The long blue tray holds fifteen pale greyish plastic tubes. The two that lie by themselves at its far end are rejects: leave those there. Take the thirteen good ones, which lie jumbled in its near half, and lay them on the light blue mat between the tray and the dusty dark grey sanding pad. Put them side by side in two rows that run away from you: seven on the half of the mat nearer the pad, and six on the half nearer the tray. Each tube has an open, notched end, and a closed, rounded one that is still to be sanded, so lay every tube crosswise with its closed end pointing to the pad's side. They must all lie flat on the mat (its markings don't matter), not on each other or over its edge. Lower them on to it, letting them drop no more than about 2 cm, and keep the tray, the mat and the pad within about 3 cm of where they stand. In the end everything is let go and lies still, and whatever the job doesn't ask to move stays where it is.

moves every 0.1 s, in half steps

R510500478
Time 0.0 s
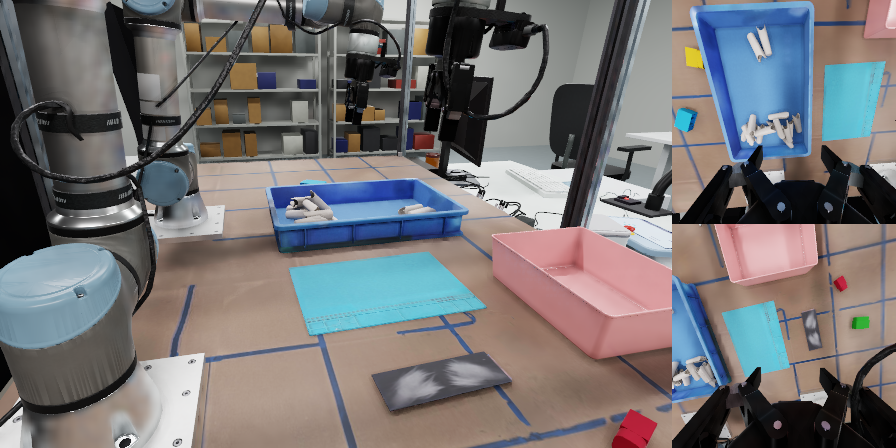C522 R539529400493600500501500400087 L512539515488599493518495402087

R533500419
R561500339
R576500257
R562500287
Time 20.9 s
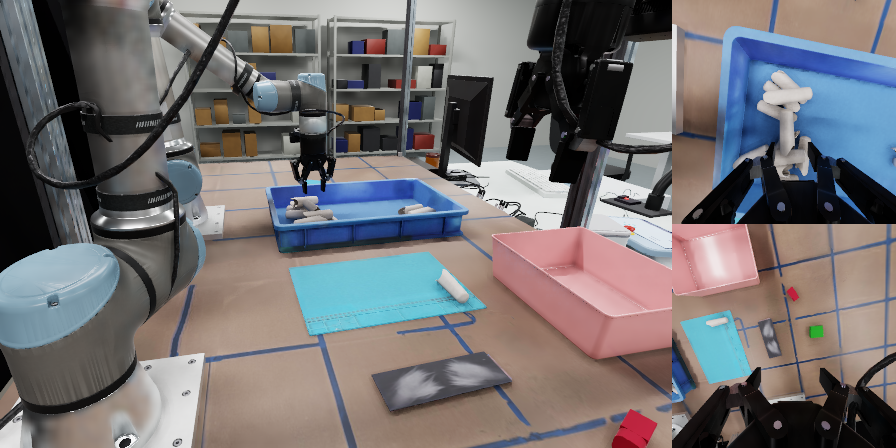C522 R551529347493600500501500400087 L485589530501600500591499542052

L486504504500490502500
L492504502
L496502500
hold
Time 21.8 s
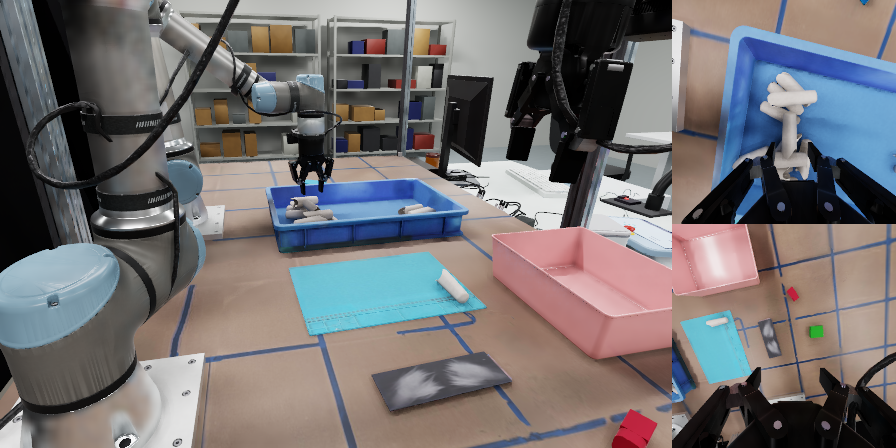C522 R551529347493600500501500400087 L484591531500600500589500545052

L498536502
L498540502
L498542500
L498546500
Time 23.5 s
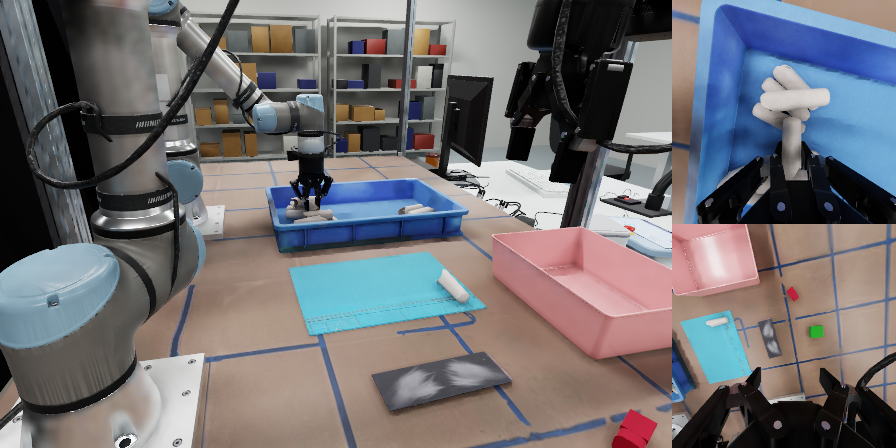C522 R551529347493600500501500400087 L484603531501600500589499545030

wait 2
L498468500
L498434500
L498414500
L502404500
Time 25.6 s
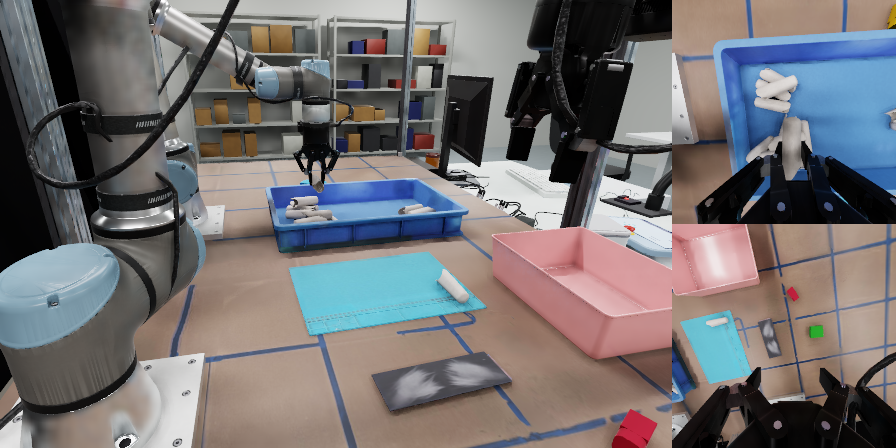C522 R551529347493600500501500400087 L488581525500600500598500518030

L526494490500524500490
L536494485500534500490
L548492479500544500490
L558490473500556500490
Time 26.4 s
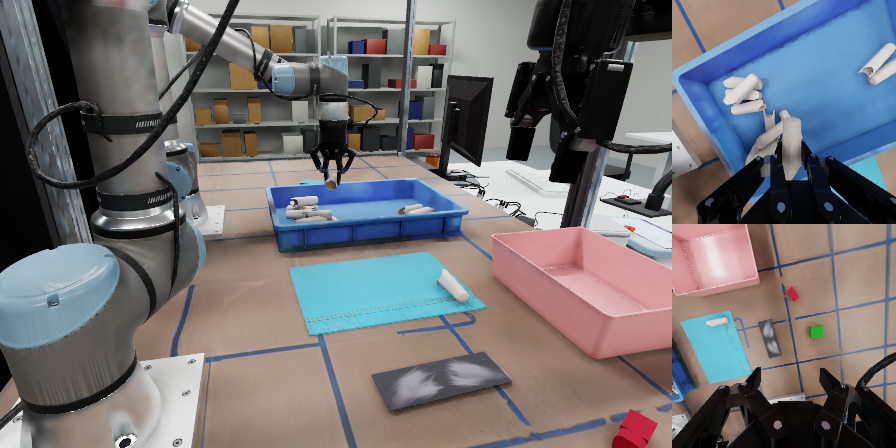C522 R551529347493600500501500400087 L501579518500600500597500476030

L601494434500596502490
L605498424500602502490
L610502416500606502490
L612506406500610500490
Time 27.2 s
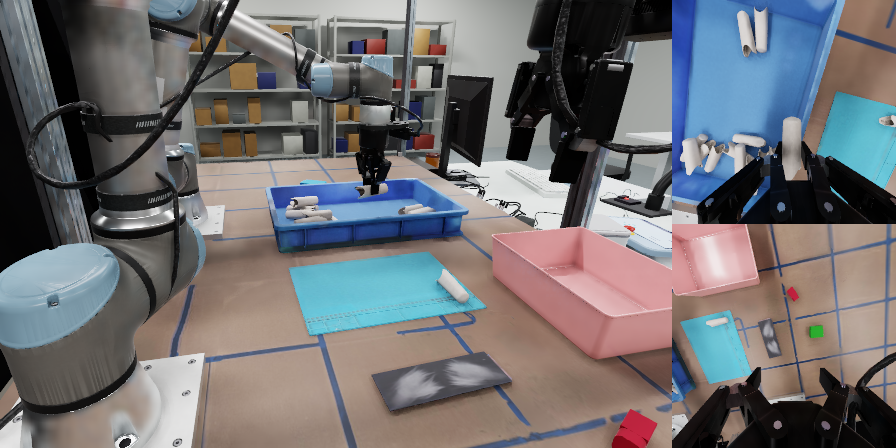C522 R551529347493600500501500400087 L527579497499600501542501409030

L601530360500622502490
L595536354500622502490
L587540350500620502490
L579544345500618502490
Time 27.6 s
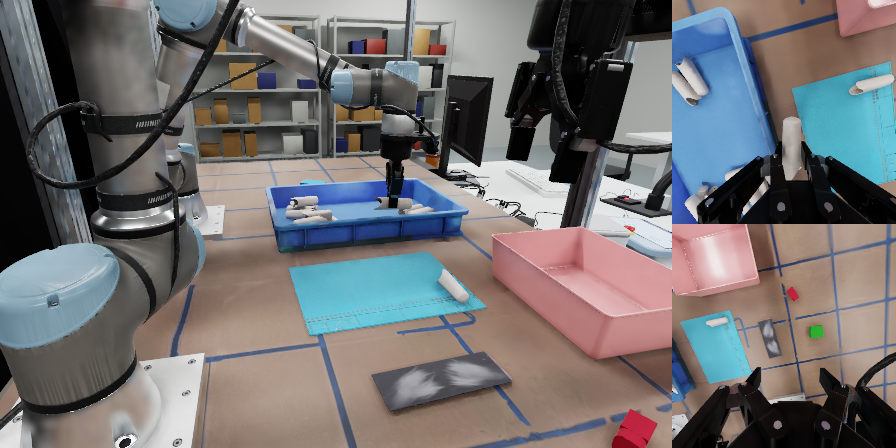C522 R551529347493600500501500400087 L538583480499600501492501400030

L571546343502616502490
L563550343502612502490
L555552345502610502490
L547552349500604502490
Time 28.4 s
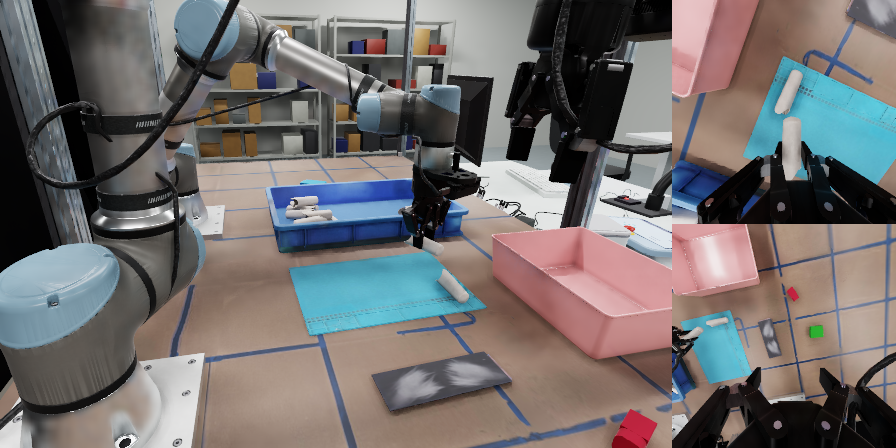C522 R551529347493600500501500400087 L551594445499600503419501442030

L512546390500570502490
L508540404500560502490
L505536418500552502490
L503530436500540502490
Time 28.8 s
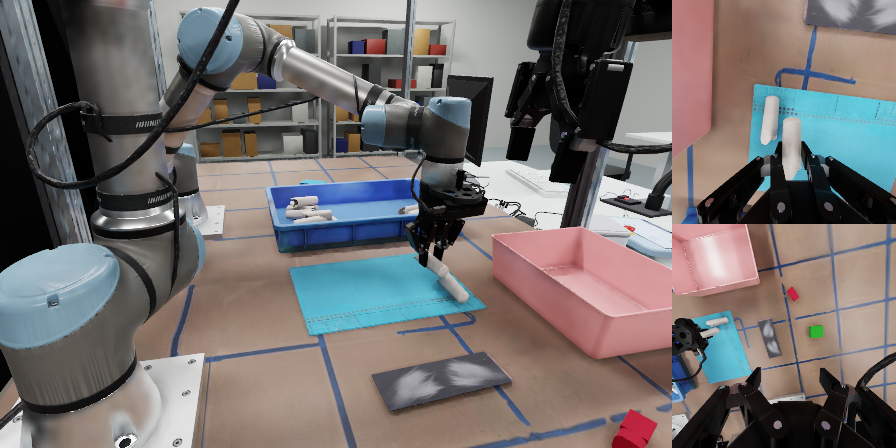C522 R551529347493600500501500400087 L552598433499600503406500465030

L501522454500530500490
L501516470500518500490
L500510482500510500490
L500508490
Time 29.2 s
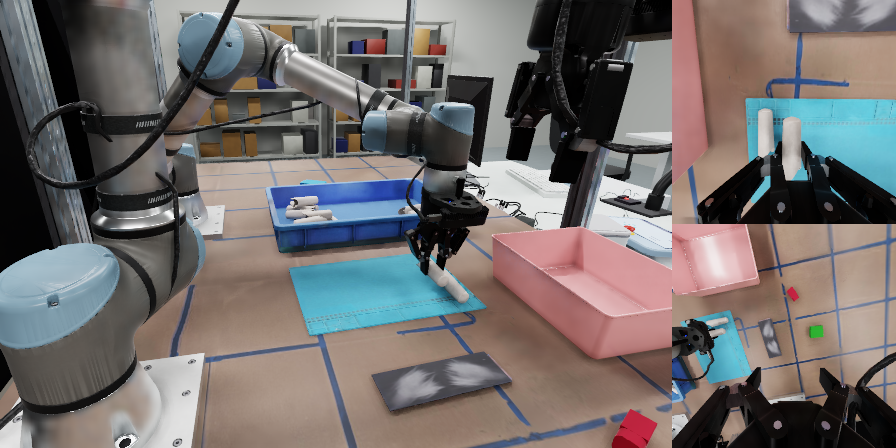C522 R551529347493600500501500400087 L552600429499600503404500474030

L500506496
L500504498
L500504498
L500504498
L500504498
L500504498
L500504500
hold
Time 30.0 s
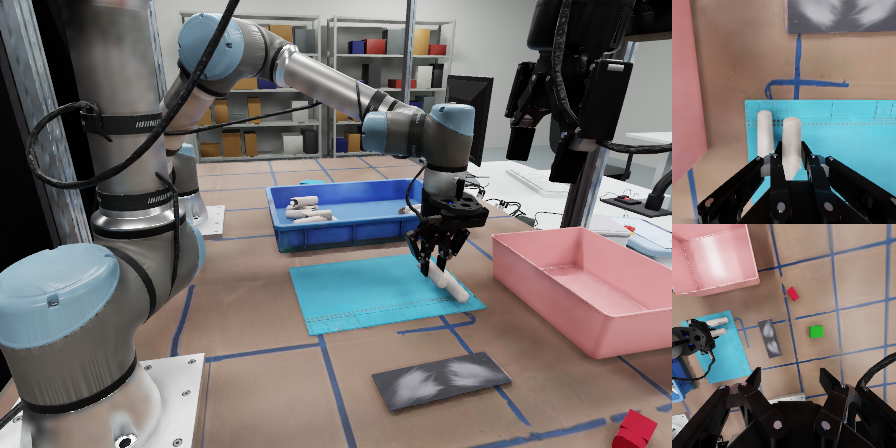C522 R551529347493600500501500400087 L552601428499600503403500475030

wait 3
L500514500
L500526500
L500536500
L500544500
L500548500
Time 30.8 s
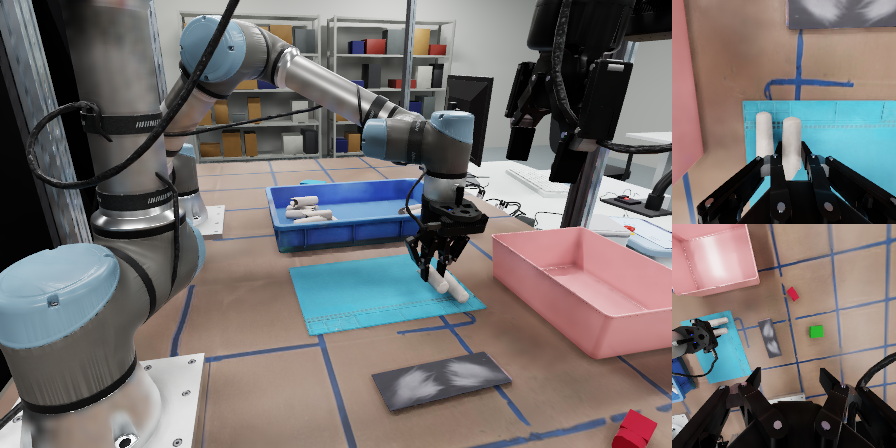C522 R551529347493600500501500400087 L552604428499600503403500475030

L498550500
L498542500
L498530500500500500514
L498520500500500500506
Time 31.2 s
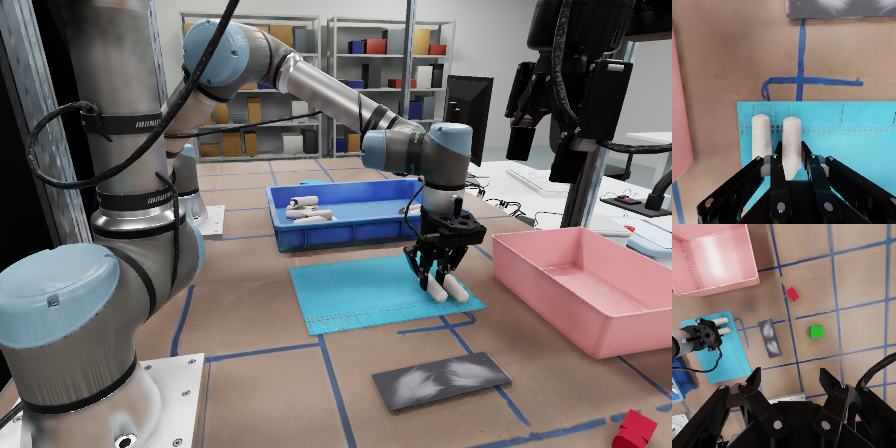C522 R551529347493600500501500400087 L552609428499600503403500475030

L500510500500500500506
L500506500500500500506
hold
hold
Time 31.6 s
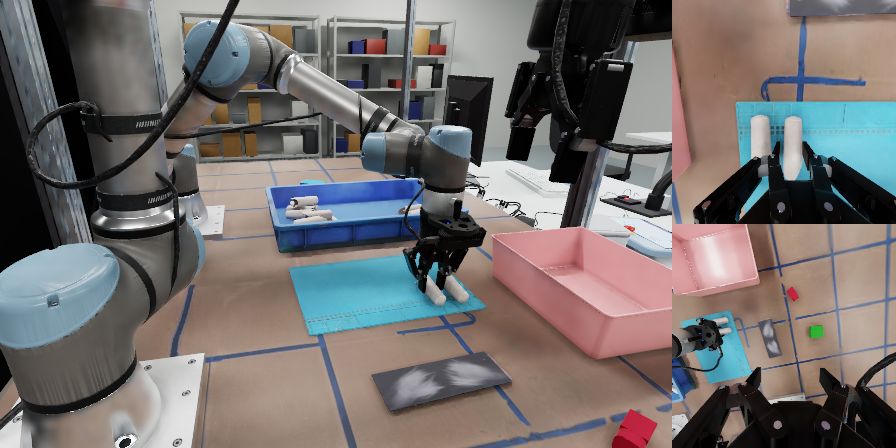C522 R551529347493600500501500400087 L552610428500600503403500475036

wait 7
L500462500
L500424500
L486390522
L475360542
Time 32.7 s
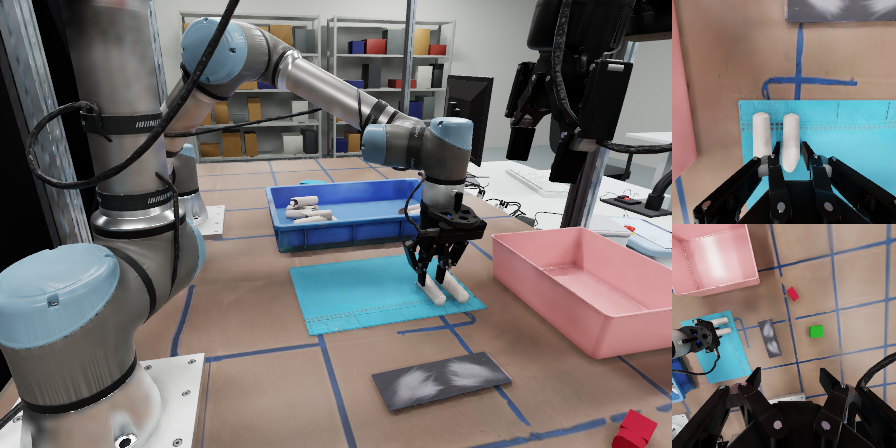C522 R551529347493600500501500400087 L551604428499600503403500475036

L461352565500500500516
L448354585500500500516
L457388571500500500516
L467422551500500500516
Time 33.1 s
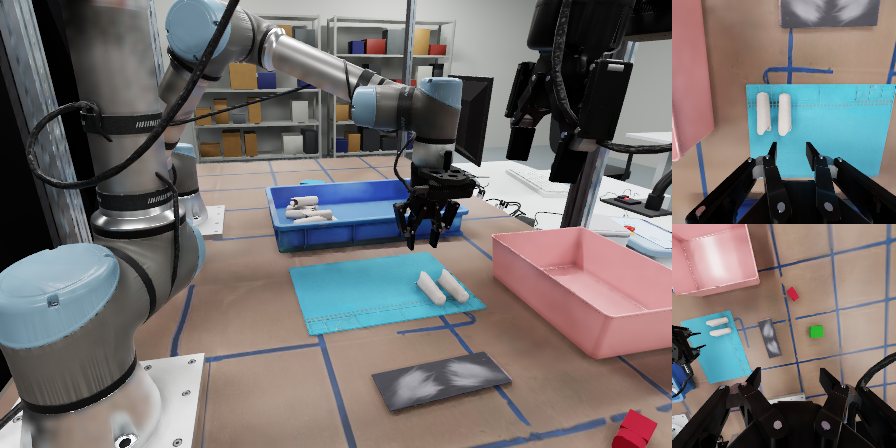C522 R551529347493600500501500400087 L547588436499600503403500475050

L481454532500500500505
L490474516
L496484508
L498490504
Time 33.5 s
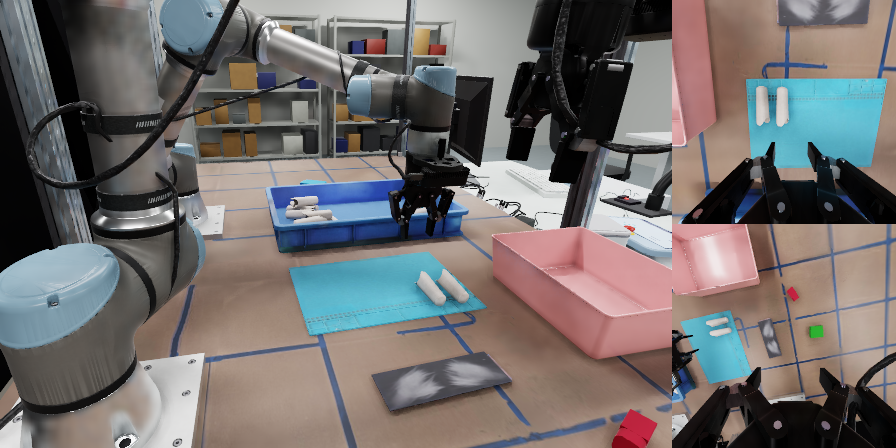C522 R551529347493600500501500400087 L545585439499600503403499475052

L500492504
L500494502
L500494502
L502494502
L502494502
L502494502
L502496502
L502496502
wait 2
L502496516500496498500
L501490558500482498500
L498484624500462498500
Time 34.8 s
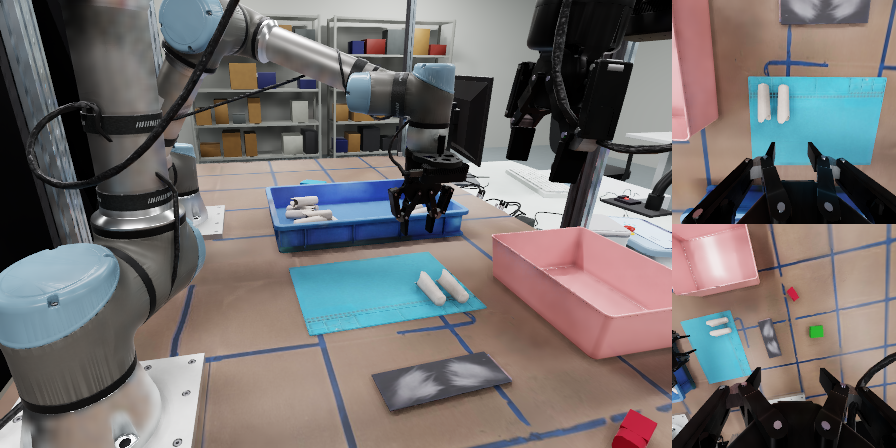C522 R551529347493600500501500400087 L545583442499600503404500473052

L486480700500436498500
L467476771500410498500
L466480729500424498500
L437482767498406498500
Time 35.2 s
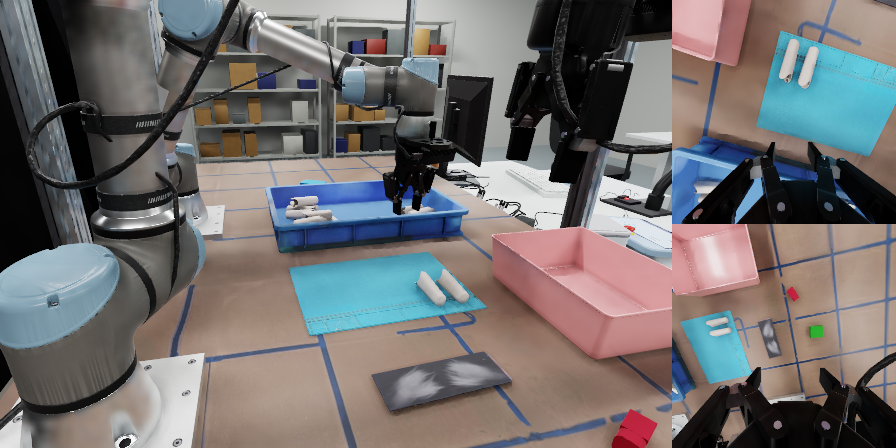C522 R551529347493600500501500400087 L543581469499600503416501445052

L446490697498430500500
L412492738498410498500
L371498770498392498500
L386502722500408498500
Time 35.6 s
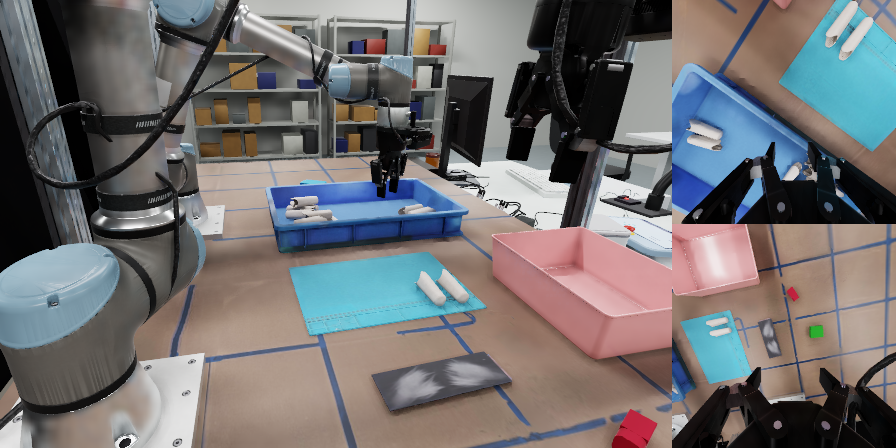C522 R551529347493600500501500400087 L533579498499600502441501419052

L346510739500392498500
L379510670500420500500
L343520683498404498500
L311530681498392498500
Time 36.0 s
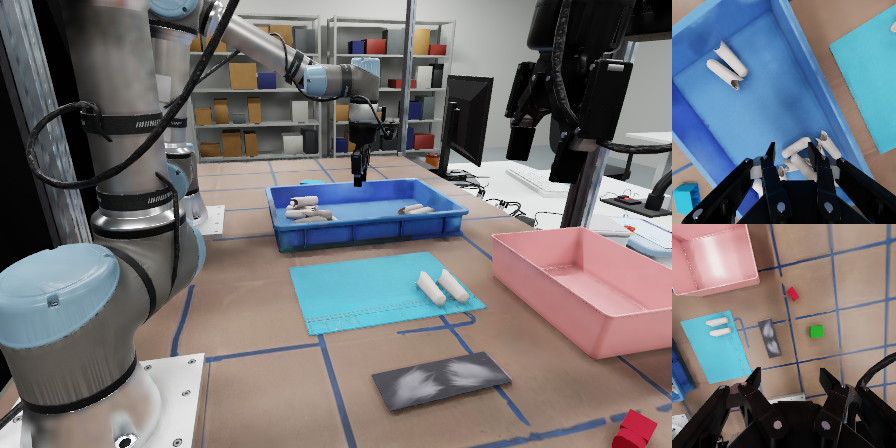C522 R551529347493600500501500400087 L519580520499600501472501404052

L341528641498410498500
L320538635498402498500
L316546613500402498500
L314552599500402498500
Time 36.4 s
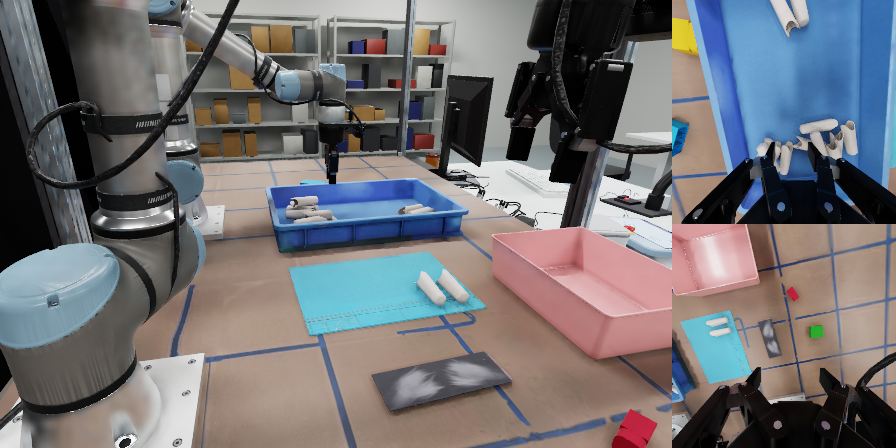C522 R551529347493600500501500400087 L495584540500600500518500402052

L331550577500410498500
L367542552500430500500
L411530530498454500500
L450520515498472500500
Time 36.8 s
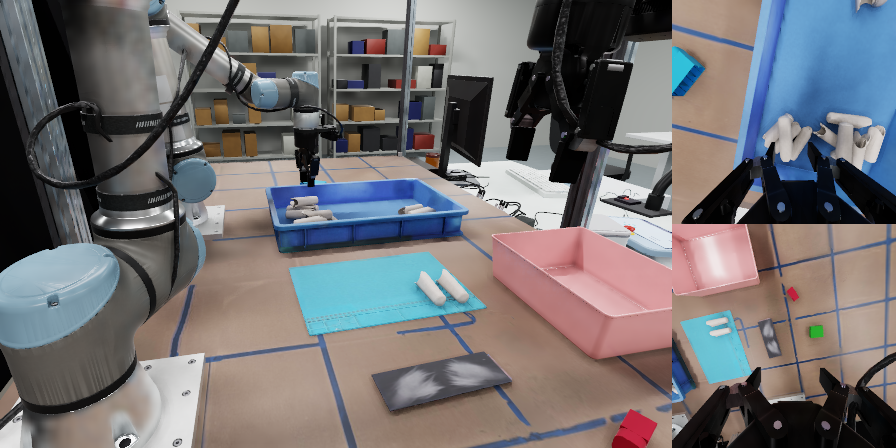C522 R551529347493600500501500400087 L478589548500600500548500412052

L474512506500486500500
L488506502500492500500
L494504500
hold
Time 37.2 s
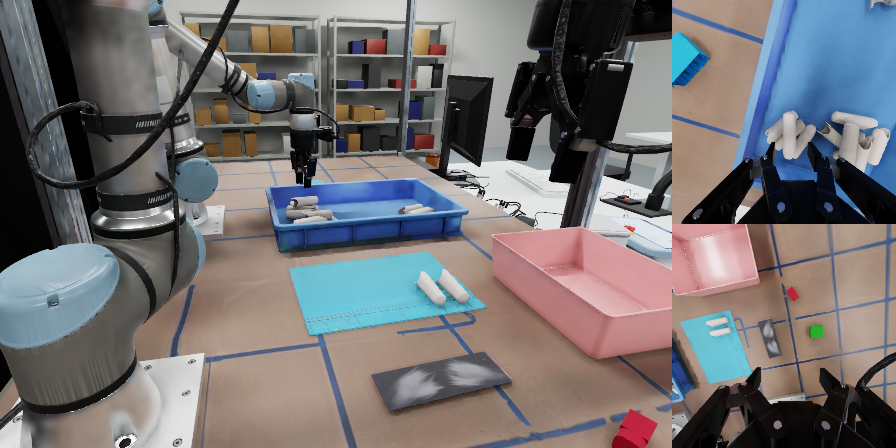C522 R551529347493600500501500400087 L476590548500600500551500414052

hold
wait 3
L500512500
L500524500
L500536500
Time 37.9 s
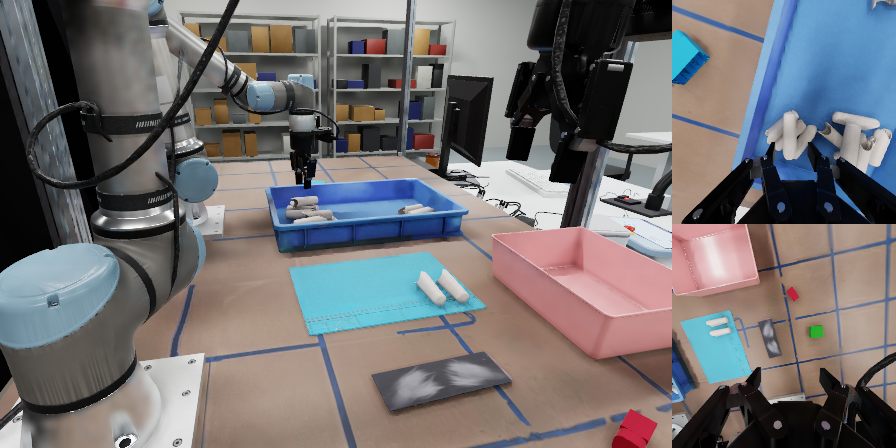C522 R551529347493600500501500400087 L476591548500600500552500415052

L500538500
L500542500
L500544500
L500546500
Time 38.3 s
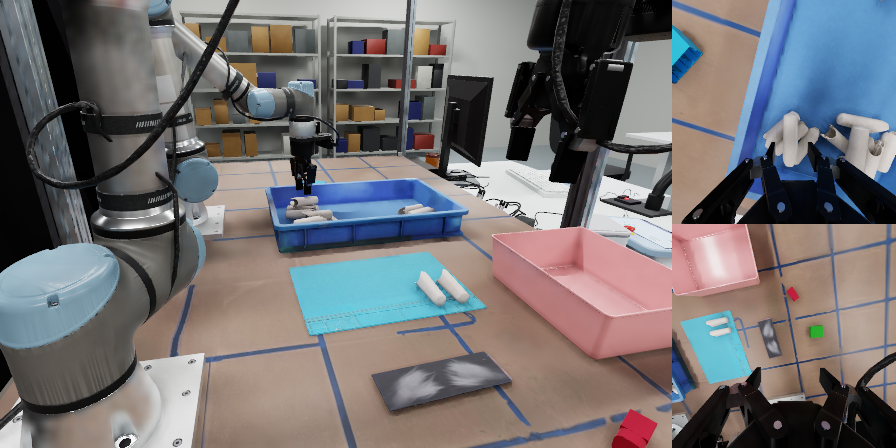C522 R551529347493600500501500400087 L476595548500600500552500415052

L500548500
L500550500
L500544500
L500532500500502500460
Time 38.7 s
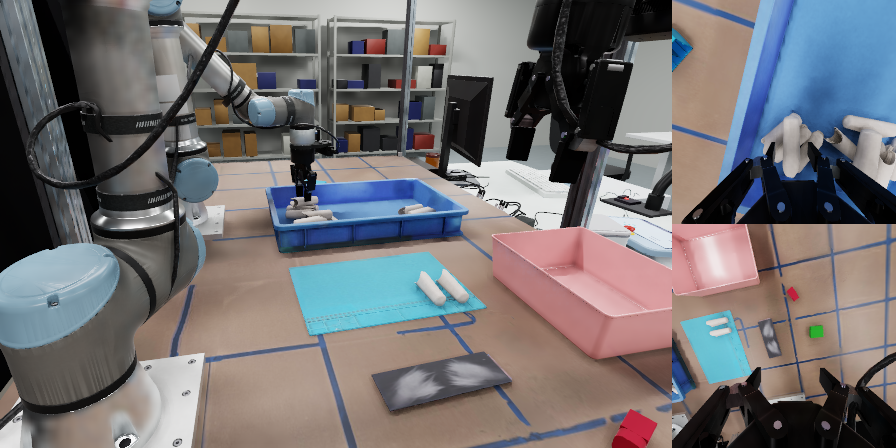C522 R551529347493600500501500400087 L476601548500600500552500415052

L500520500500502500460
L500512500500502500460
L500506500
L500504500500500500460
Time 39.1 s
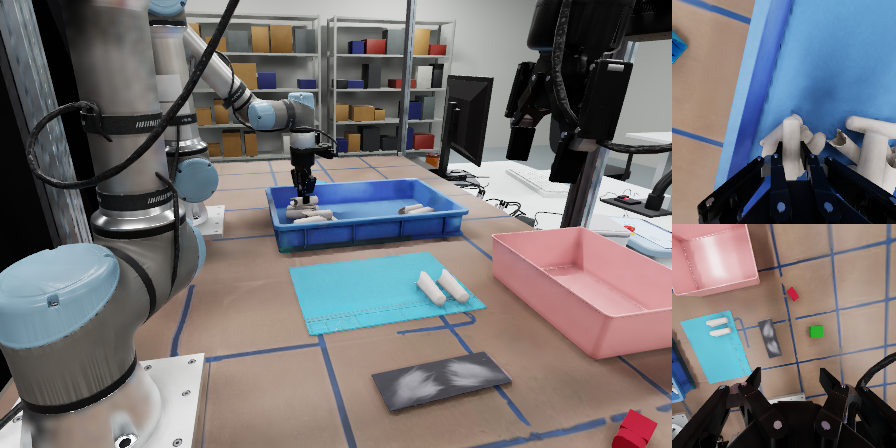C522 R551529347493600500501500400087 L476603549500600501552500414028

L500502500500500500472
L500502498498500500472
L500502498498500500472
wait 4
L498466498
L498432498
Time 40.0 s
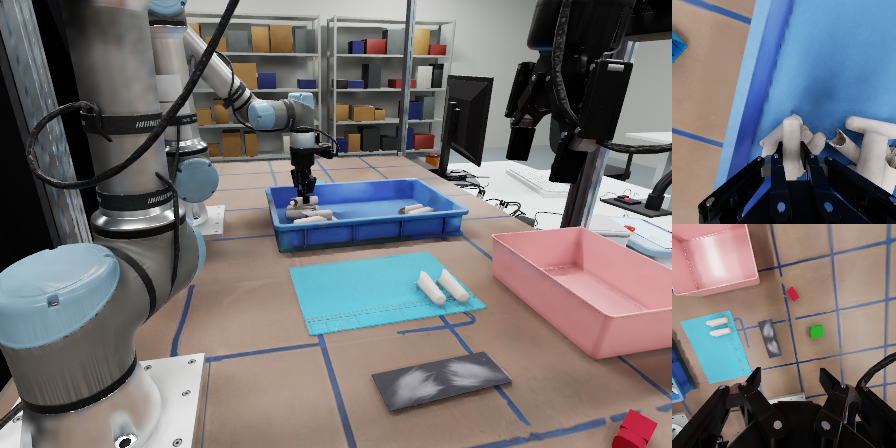C522 R551529347493600500501500400087 L476603549500600500552500415028

L500414500
L502406500
L514394474
L529382447
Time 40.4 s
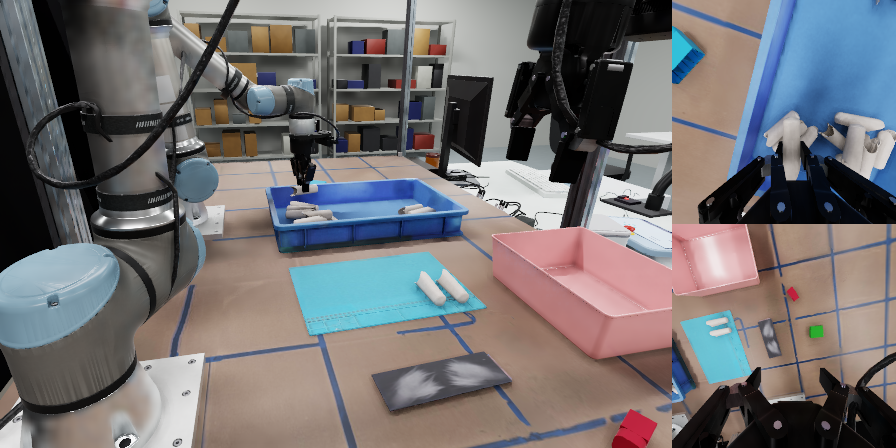C522 R551529347493600500501500400087 L476592548500600500552500415028

L527404448
L523430456
L514458472
L508478486
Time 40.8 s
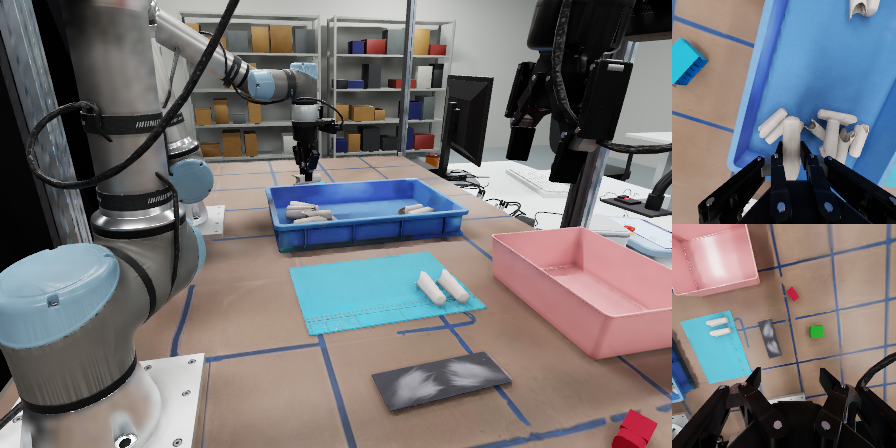C522 R551529347493600500501500400087 L479582543500600500552500415028

L504488492
L502492496
L502496498
L502496498
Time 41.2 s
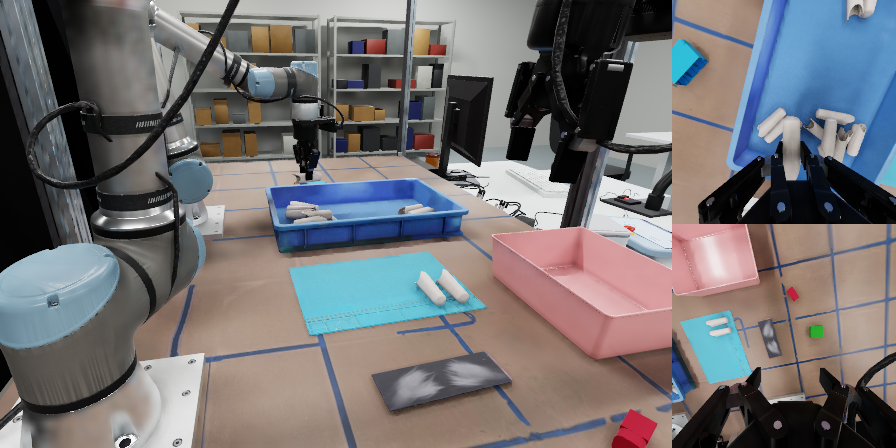C522 R551529347493600500501500400087 L479581542500600500552500414028

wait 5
L512496496500506500490
L538490485500520500490
L583484461500544500490
L633480428500572500490
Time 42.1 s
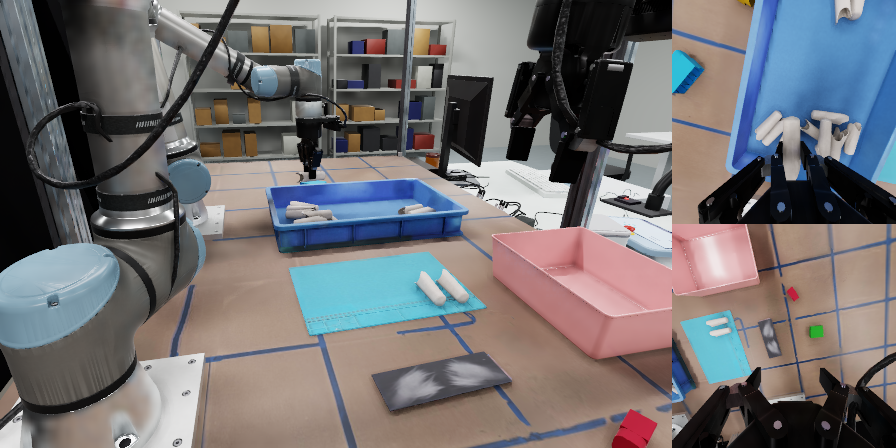C522 R551529347493600500501500400087 L482580541500600500548500412028

L682482385500600500490
L723490330500624500490
L683496353500602502490
L698510302500614502490
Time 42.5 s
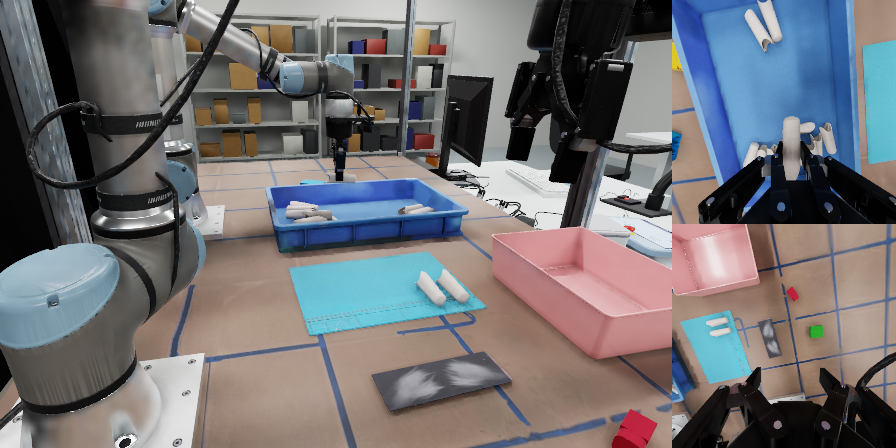C522 R551529347493600500501500400087 L507578525500600500503500400028

L641514344500584502490
L656528285500602500490
L613526330500578500490
L628544262500600500490
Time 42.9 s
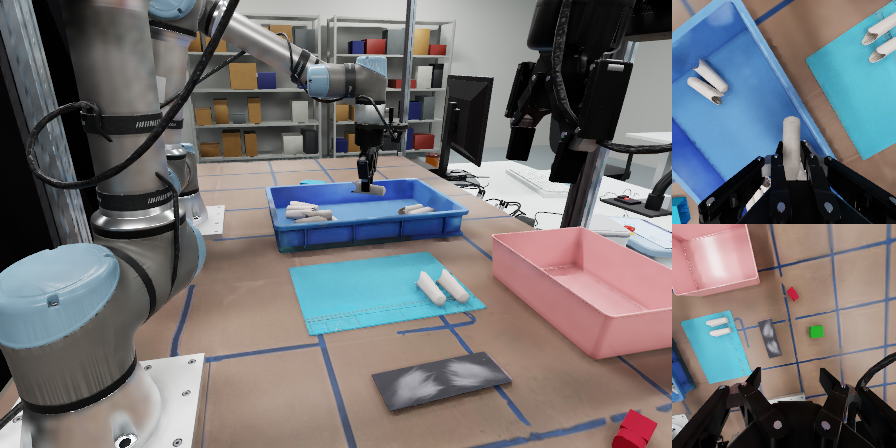C522 R551529347493600500501500400087 L525580502500600500465500407028

L593538312500576500490
L597556246500596500490
L568548301500574500490
L563566243502590500490
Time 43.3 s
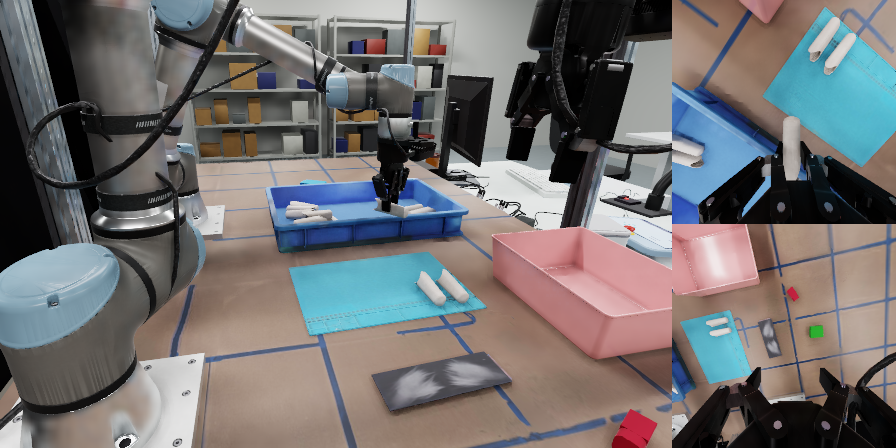C522 R551529347493600500501500400087 L536585476500600499434500425028

L542554301502568500490
L532568259502580500490
L517578240500584500490
L508564290500566502490
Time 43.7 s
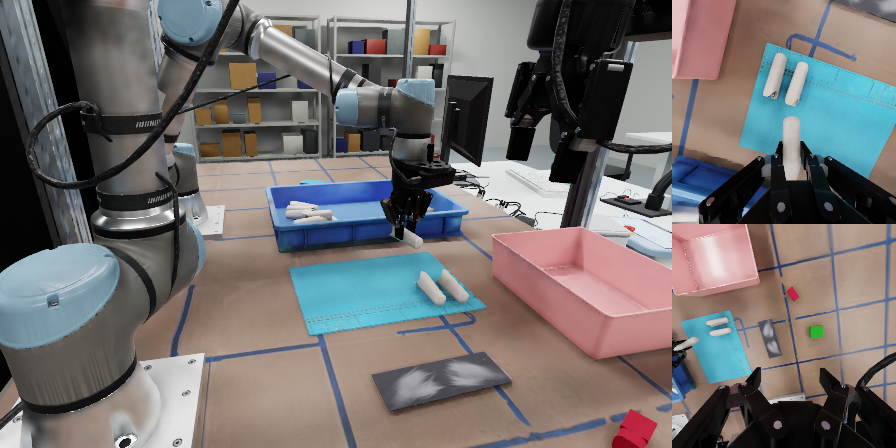C522 R551529347493600500501500400087 L541592448501600500413500450028

L498566300500562502490
L491554346500548502490
L490540392500534500490
L493528434500522500490
